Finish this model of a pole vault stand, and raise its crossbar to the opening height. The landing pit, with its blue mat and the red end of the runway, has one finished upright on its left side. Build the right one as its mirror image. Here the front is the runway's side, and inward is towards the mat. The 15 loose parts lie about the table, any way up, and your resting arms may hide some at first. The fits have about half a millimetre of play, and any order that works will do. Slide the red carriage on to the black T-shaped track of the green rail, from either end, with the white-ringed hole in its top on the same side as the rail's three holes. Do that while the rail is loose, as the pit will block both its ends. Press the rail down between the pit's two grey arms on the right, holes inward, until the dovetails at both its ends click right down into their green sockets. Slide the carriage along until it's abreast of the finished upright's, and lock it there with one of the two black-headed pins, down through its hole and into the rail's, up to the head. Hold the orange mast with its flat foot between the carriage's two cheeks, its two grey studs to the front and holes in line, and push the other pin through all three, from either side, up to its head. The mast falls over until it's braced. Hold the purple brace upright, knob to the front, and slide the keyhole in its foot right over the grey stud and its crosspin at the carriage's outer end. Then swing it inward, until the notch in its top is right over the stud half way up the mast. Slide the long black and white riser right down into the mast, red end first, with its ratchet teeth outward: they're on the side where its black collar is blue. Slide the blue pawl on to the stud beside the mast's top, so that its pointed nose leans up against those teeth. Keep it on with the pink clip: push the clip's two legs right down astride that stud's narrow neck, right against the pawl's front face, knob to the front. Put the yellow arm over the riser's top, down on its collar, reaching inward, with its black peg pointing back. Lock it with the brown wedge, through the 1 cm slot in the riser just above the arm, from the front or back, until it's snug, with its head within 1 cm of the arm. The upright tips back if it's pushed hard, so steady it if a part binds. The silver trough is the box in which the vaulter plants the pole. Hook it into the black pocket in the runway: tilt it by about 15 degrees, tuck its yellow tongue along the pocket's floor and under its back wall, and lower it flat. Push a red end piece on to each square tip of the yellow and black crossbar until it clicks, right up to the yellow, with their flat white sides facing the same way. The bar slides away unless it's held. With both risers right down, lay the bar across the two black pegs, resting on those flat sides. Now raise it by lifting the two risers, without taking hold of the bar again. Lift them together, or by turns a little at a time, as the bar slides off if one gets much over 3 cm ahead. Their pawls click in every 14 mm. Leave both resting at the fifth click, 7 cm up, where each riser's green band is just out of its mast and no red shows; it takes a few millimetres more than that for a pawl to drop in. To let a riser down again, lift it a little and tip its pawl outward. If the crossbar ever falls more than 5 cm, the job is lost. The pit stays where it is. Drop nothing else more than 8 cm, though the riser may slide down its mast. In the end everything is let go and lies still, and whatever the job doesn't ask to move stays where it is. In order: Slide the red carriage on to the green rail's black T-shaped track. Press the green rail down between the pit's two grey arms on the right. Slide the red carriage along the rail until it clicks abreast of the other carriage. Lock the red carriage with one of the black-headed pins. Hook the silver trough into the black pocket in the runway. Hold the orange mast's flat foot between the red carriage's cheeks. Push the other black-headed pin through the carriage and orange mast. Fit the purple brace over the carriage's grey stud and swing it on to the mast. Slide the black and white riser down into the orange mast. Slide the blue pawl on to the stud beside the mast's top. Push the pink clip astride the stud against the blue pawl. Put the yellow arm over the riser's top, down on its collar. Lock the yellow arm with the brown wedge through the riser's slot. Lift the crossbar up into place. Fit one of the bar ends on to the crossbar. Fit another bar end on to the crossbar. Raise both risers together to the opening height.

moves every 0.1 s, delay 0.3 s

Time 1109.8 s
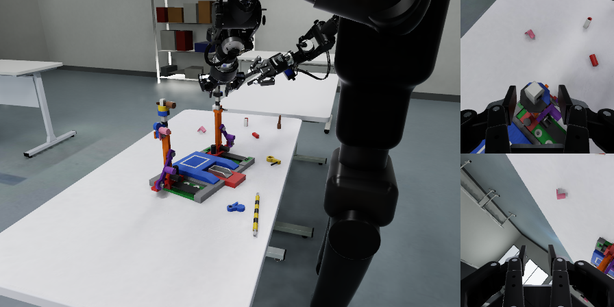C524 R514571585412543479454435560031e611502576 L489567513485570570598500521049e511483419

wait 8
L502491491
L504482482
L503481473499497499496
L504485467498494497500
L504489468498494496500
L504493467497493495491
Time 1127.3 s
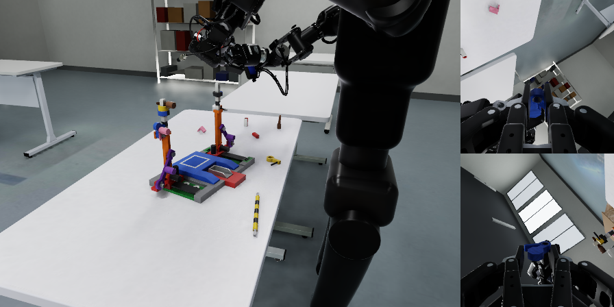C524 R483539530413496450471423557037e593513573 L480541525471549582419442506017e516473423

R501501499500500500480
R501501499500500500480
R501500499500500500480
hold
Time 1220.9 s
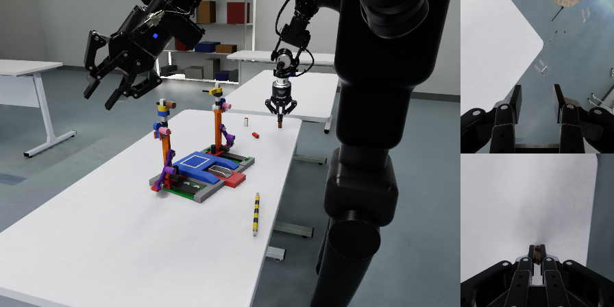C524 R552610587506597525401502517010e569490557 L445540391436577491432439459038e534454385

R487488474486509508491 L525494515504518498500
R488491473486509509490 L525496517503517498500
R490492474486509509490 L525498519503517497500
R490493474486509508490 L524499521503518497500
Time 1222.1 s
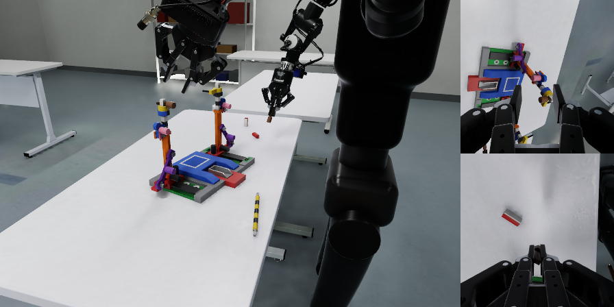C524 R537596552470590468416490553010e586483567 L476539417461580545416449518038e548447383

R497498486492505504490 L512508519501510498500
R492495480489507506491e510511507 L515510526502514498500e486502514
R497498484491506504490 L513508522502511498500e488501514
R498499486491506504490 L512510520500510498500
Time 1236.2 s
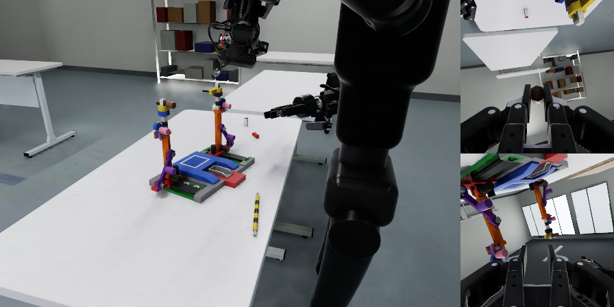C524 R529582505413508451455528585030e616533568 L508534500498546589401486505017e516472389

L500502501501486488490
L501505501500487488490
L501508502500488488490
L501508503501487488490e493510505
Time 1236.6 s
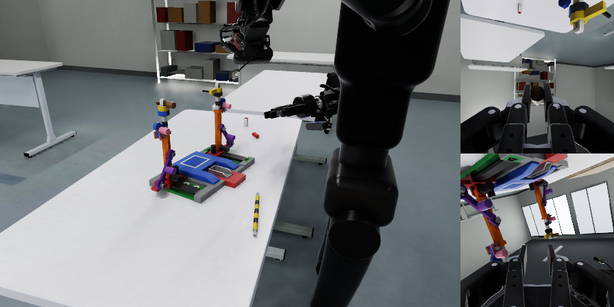C524 R529582505413508451455528585030e616533568 L507533500487546588402505483017e516472390

L502512502501487487490e492513507
L503514502501487487490
L502517502500487487490
L502518502500487487490
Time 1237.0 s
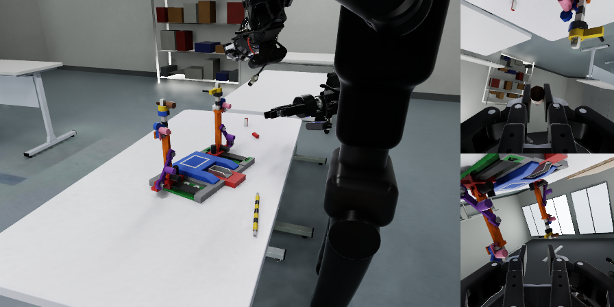C524 R529582505413508451455528585030e616533568 L507537501478549585410523464017e514475392

L501521502500487488490
L502523503500487488490e490525512
L502527502500487487490e490530511
L502528502501487487490
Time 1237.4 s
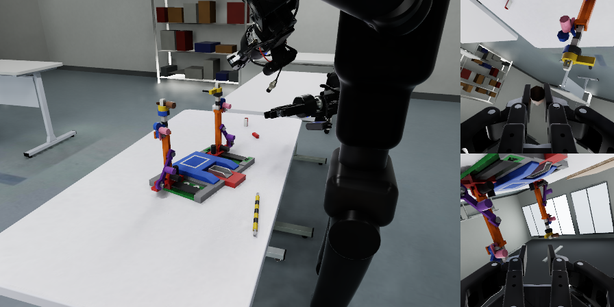C524 R529582505413508451455528585030e616533568 L506544501470553579425538446017e511481397

L501518502500493492490
L501515502500495494490
L498515502501494495490
L500516502500495495490
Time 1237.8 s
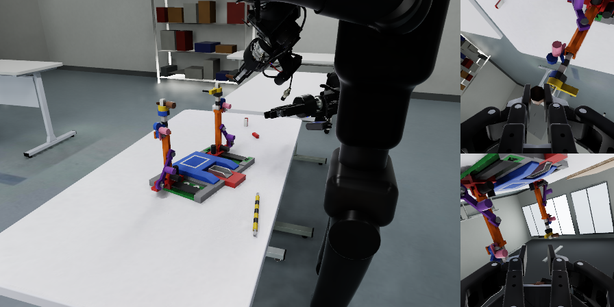C524 R529582505413508451455528585030e616533568 L506554501467558574441549435017e508489401

L500514501500496496490e498518503
L500509501500497497490e498516500
L498505502
L495501504
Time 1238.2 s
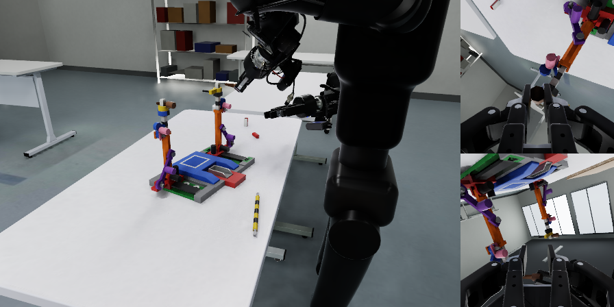C524 R529582505413508451455528585030e616533568 L505559502465559572449552432017e507494403

L494500505
L494500505
L494500505
L497500504
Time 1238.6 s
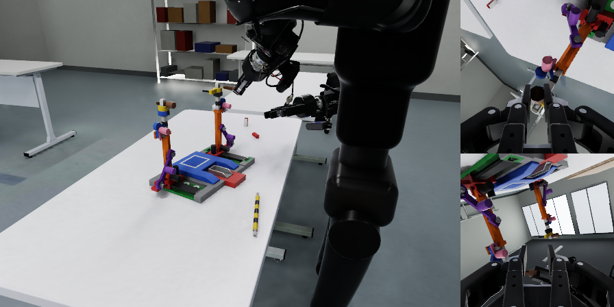C524 R529582505413508451455528585030e616533568 L504560503465560571451553431017e507497403

L499500502e500506499
L501500501e500506499
hold
hold
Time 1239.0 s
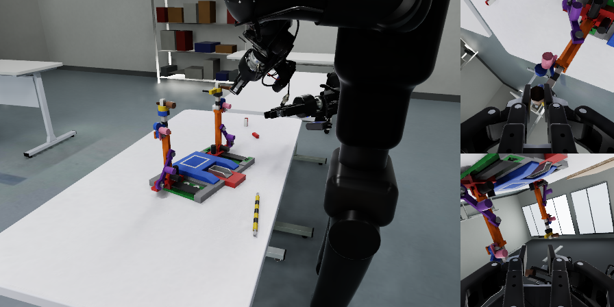C524 R529582505413508451455528585030e616533568 L502560504465560572451553431017e507497404

hold
L498500501
L498500502499499499490
L499500502
L499500503499500499490
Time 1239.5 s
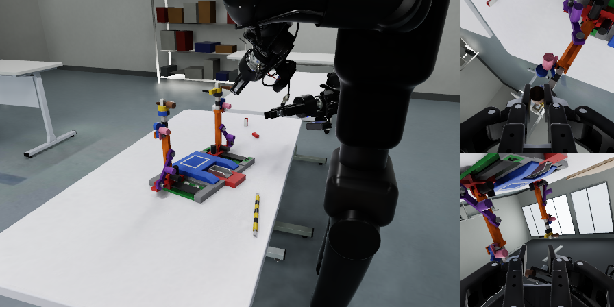C524 R529582505413508451455528585030e616533568 L502560504465560572451553431017e507498404

hold
hold
hold
hold
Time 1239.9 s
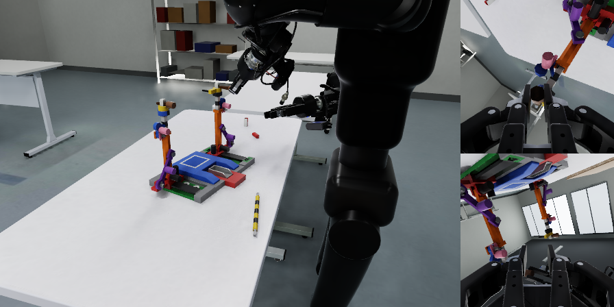C524 R529582505413508451455528585030e616533568 L501560505465562571452553430017e507498404

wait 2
L499501500
L499500501
L499500501
L498500501
L498500502
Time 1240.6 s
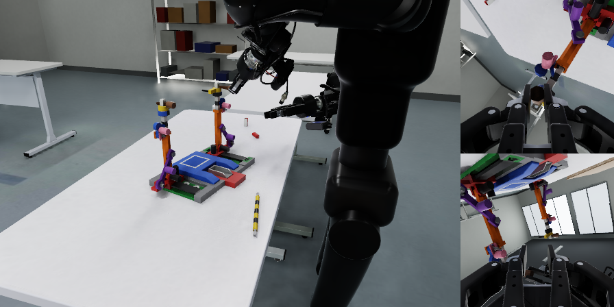C524 R529582505413508451455528585030e616533568 L501560505465562570452553430017e507498404

L498501502e500507499
L498501502e500508499
L497501501
hold
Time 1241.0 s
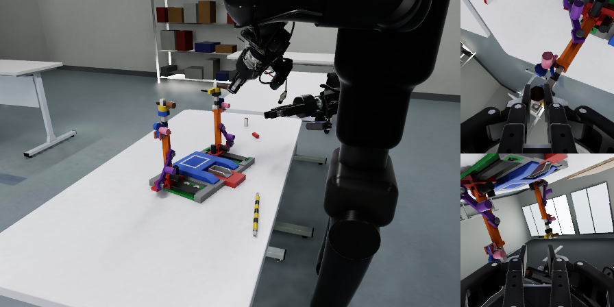C524 R529582505413508451455528585030e616533568 L500560506465562571452553430017e507499405

hold
hold
hold
L499500500
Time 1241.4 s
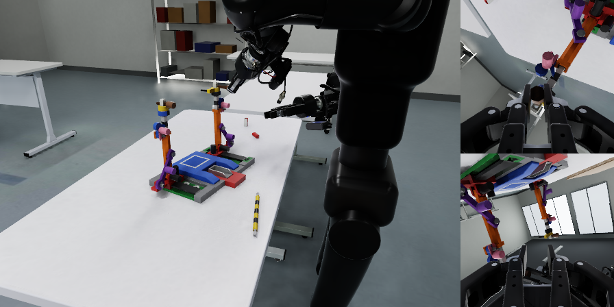C524 R529582505413508451455528585030e616533568 L500560506465562571452553430017e507500404

L499499500
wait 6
L499500501
hold
hold
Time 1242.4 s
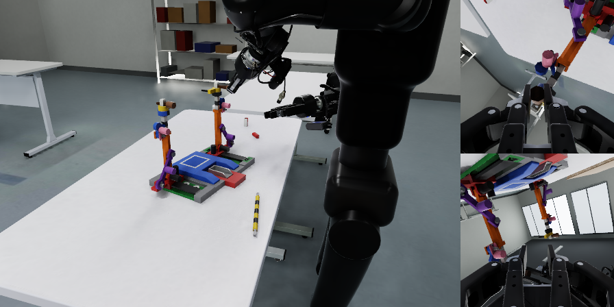C524 R529582505413508451455528585030e616533568 L500560506465562570452553430017e507500404

hold
hold
hold
L499500501
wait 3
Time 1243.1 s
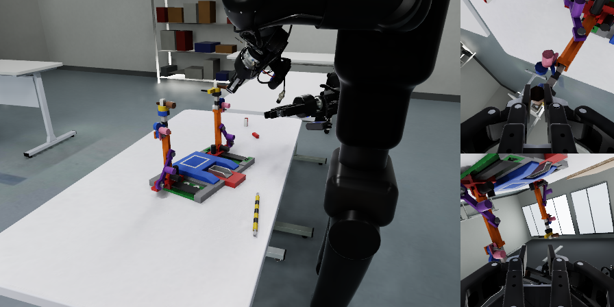C524 R529582505413508451455528585030e616533568 L499560507465562570452553430017e507500404

hold
hold
L499500501
L498500501
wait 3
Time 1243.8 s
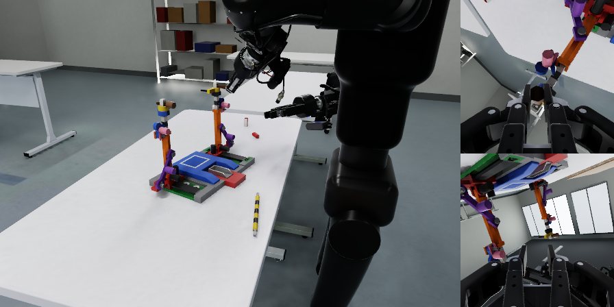C524 R529582505413508451455528585030e616533568 L499560507465562571452553430017e507500405

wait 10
L502500499
L504500498
L505500497
L505500496
L505500496
L505500497
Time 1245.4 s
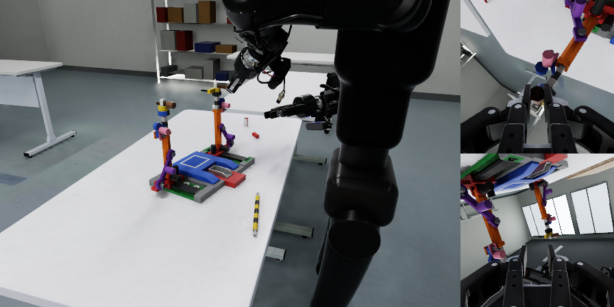C524 R529582505413508451455528585030e616533568 L500560506465562570453553430017e507500404

L505500497
L505500497
L503500498
hold
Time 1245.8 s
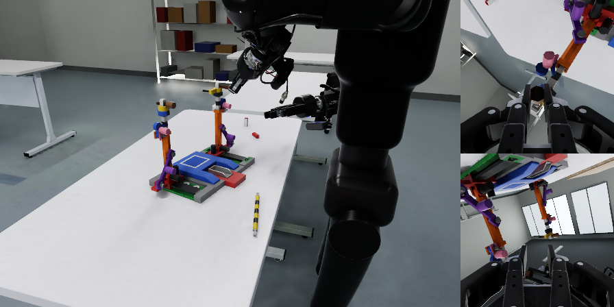C524 R529582505413508451455528585030e616533568 L502560505465562570453553430017e507500404

L500501499
L500502498498500500490
hold
hold
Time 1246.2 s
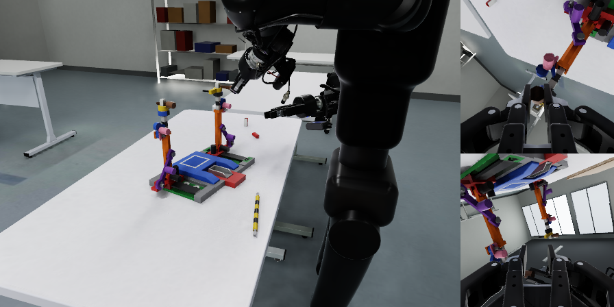C524 R529582505413508451455528585030e616533568 L502560505465562570452553430017e507500404

hold
hold
L501500501501500500490
L500499501502500501490
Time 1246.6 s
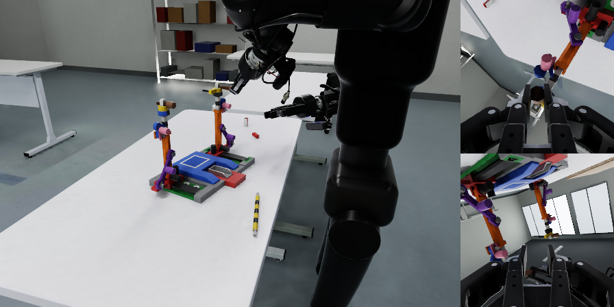C524 R529582505413508451455528585030e616533568 L502560504465563570453552429017e507499404

L501498501
L501498501502501501490
L500498501
hold
hold
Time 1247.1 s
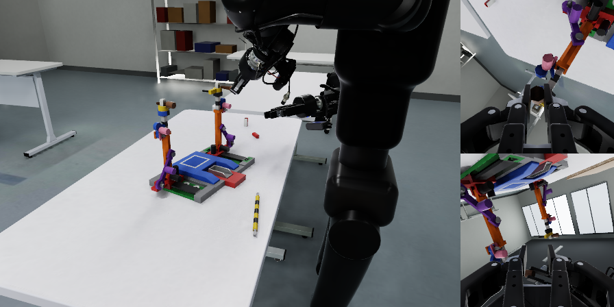C524 R529582505413508451455528585030e616533568 L502560505465561571451553430017e507500404

hold
L499499500
L499499499
L498500500
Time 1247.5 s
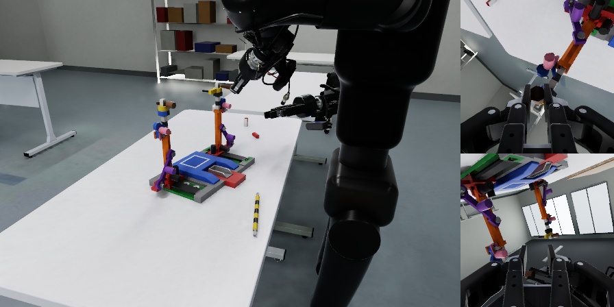C524 R529582505413508451455528585030e616533568 L502560505465561571451553431017e507500403

L498500501
L497500501
L497500502
L497500502
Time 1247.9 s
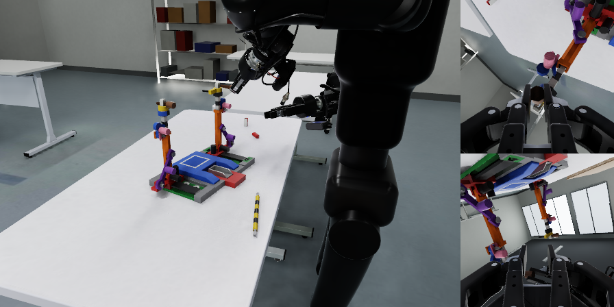C524 R529582505413508451455528585030e616533568 L502560505465560571451553431017e507500403

L498500502
L499500502
hold
hold
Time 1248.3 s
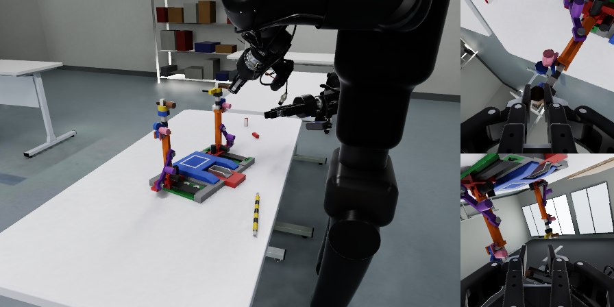C524 R529582505413508451455528585030e616533568 L501560505464560571451553431017e507500403

hold
L499500501
L498500502
L497500502
L498500502
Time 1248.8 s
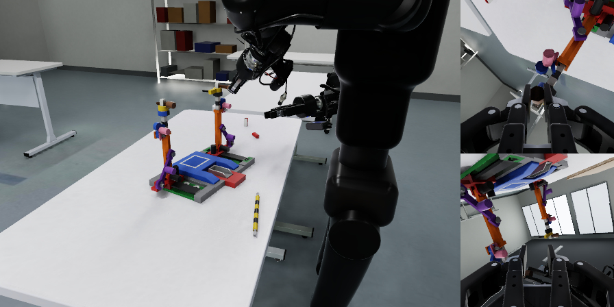C524 R529582505413508451455528585030e616533568 L500560506465560571451553431017e507500403

hold
hold
hold
hold
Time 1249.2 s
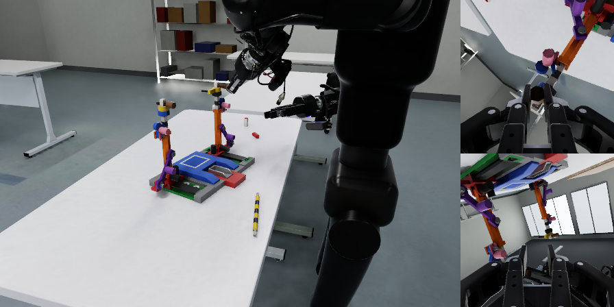C524 R529582505413508451455528585030e616533568 L499560506465560571451553431017e507500404

L499499501
L498499501
L497499501
L497500501
L498500501
hold
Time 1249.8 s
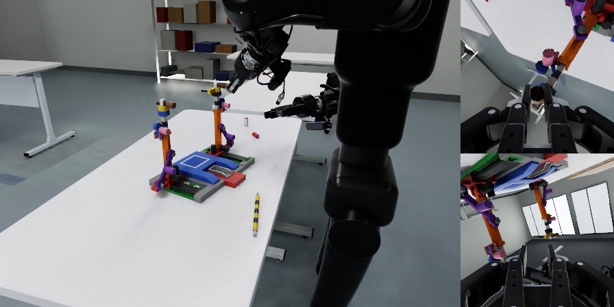C524 R529582505413508451455528585030e616533568 L499560506465561571451553431017e507500404

hold
hold
L498500501
L497500501
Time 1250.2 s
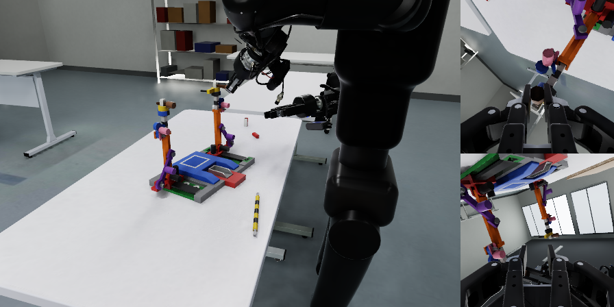C524 R529582505413508451455528585030e616533568 L499560507465560571451553431017e507500404

L498500501
hold
hold
hold
L501500498
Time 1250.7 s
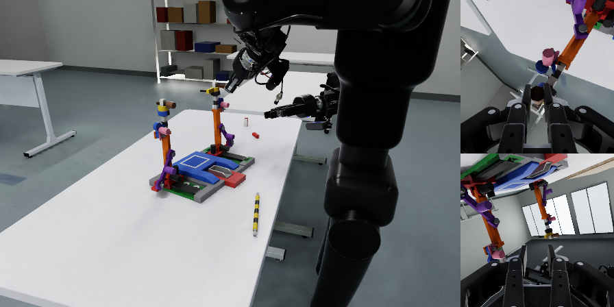C524 R529582505413508451455528585030e616533568 L498560507465560572451553431017e507500404

L504500497
L505500496
L505500496
L504500495
L505500495
L504501498
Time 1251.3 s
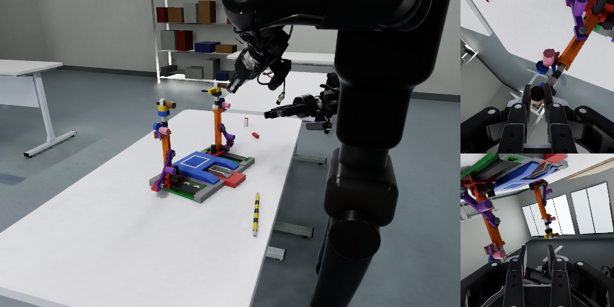C524 R529582505413508451455528585030e616533568 L500560506465560572451553431017e507500404

L503501502
L502501502
hold
hold
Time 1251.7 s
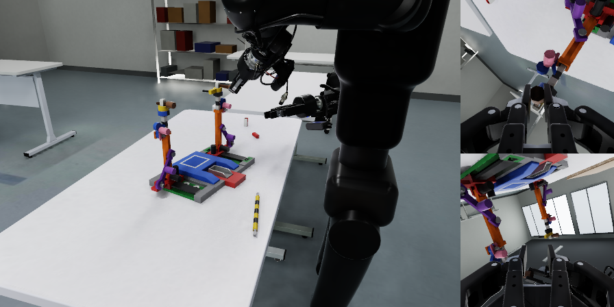C524 R529582505413508451455528585030e616533568 L502560506465560572451553431017e507500404

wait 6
L499500501
hold
L498500501
L498500501
L498499502
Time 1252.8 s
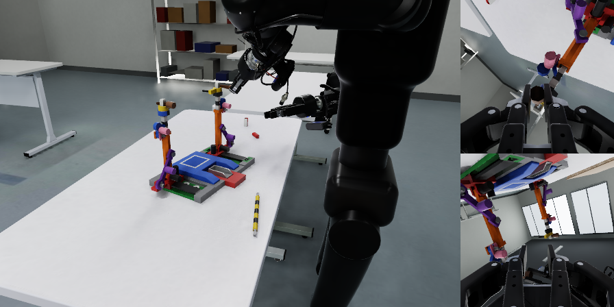C524 R529582505413508451455528585030e616533568 L501560506464560571451553431017e507500404

hold
hold
hold
hold
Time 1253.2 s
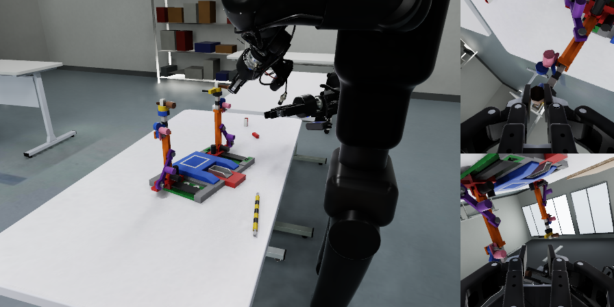C524 R529582505413508451455528585030e616533568 L500560506464560571451553431017e507500404

L500500501
L498500502
L498500502
L497500502
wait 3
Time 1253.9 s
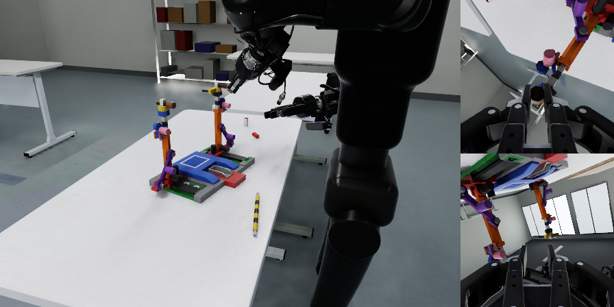C524 R529582505413508451455528585030e616533568 L500560507465560571451553431017e507500405

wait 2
L499500501
L498500501
L498500501
hold
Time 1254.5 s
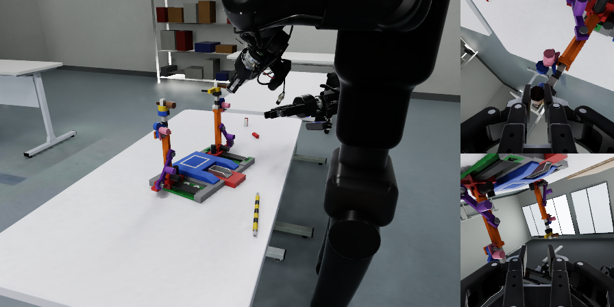C524 R529582505413508451455528585030e616533568 L499560507465560571451553431017e507500405

hold
hold
hold
hold
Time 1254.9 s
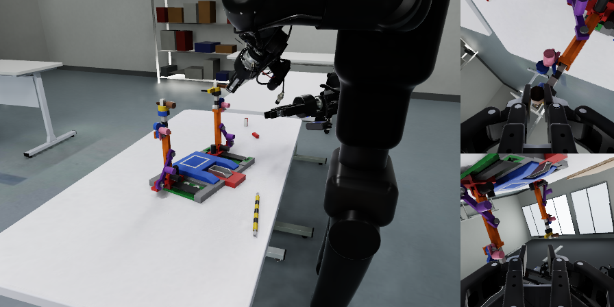C524 R529582505413508451455528585030e616533568 L499560508465560572451553431017e507500405

L500500501
hold
hold
hold
hold
L500500500
L501500501
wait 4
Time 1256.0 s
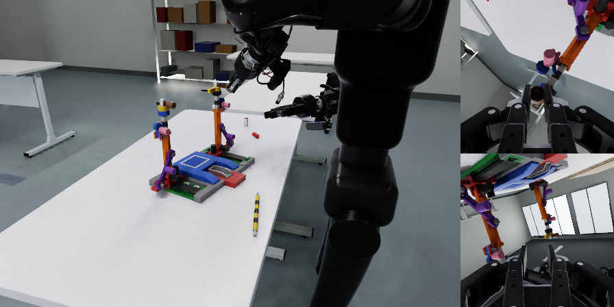C524 R529582505413508451455528585030e616533568 L499560508465560571451553431017e507500406

hold
L501500501
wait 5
L501500501
hold
hold
hold
hold
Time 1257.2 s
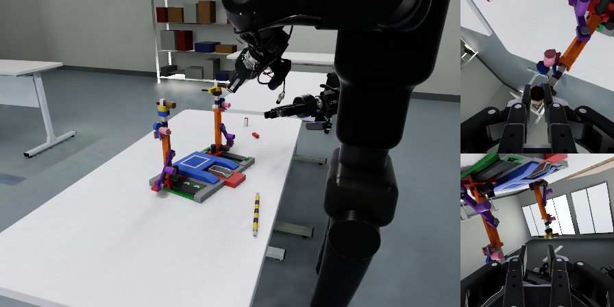C524 R529582505413508451455528585030e616533568 L500560508465560571451553431017e507501406

L500500501
L501500502
hold
hold
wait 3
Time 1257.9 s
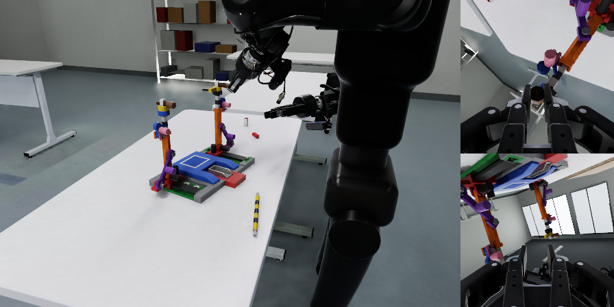C524 R529582505413508451455528585030e616533568 L500560509465560571451553431017e507501407

L501500500
hold
hold
hold
hold
L501500501
L501500502
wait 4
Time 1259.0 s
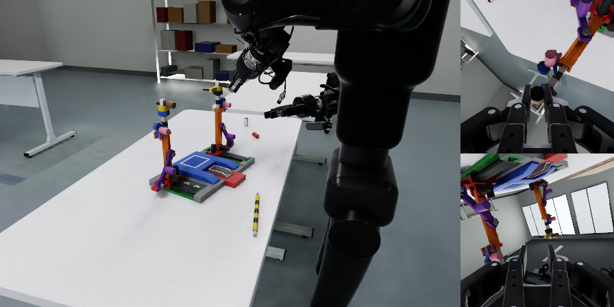C524 R529582505413508451455528585030e616533568 L501560509465560572451553431017e507501407

L500500500
L500500501
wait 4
L500500500
L501500501
hold
hold
hold
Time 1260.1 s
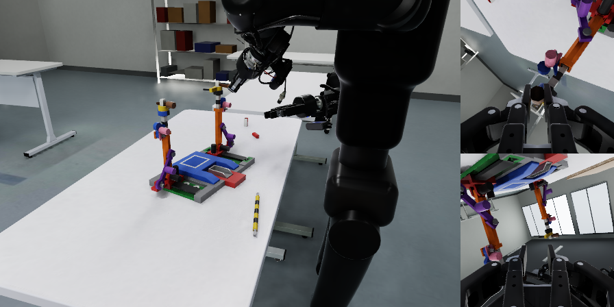C524 R529582505413508451455528585030e616533568 L501560510465560571451553431017e507501407

hold
hold
L501500501
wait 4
L500500498
